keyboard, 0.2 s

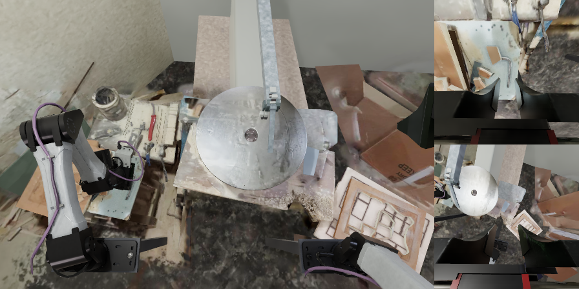R 360 415 183, -16 75 64, 97 0 25, 54. L -345 1022 185, 7 93 36, 98 0 -21, 35. Camera 1135, 1 95 31, 100 -1 0

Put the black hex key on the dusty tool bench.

L> a1 x1
